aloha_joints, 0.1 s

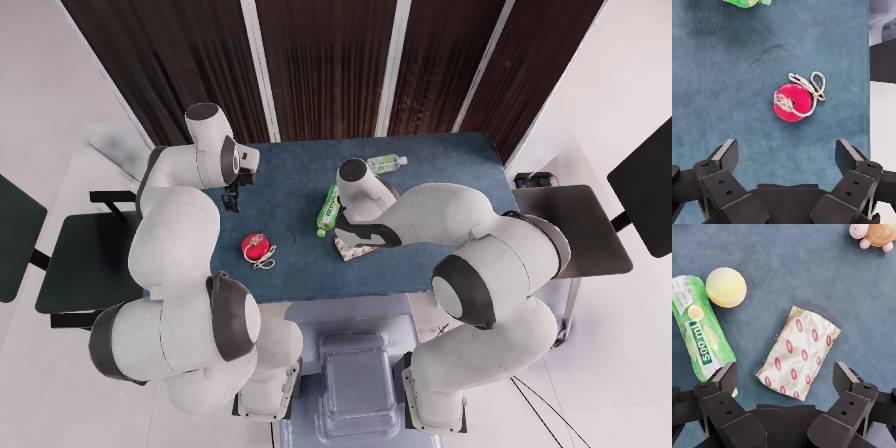R joints 14 2 18 -138 -18 146 38, 451 2 167, 18 -8 -98, -60 -80 -4, 85. L joints 4 -22 10 -140 3 118 56, 413 353 307, 1 -1 -100, -100 0 -1, 85. Camera -145 37 1162, 49 3 -87, 6 -100 0
[0.071, -0.389, 0.167, -2.435, 0.060, 2.056, 0.980, 1.00, 0.244, 0.038, 0.306, -2.414, -0.323, 2.542, 0.671, 1.00]

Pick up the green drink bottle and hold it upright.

[0.075, -0.370, 0.168, -2.423, 0.068, 2.051, 0.990, 1.00, 0.310, 0.316, 0.309, -2.183, -0.531, 2.565, 0.647, 1.00]
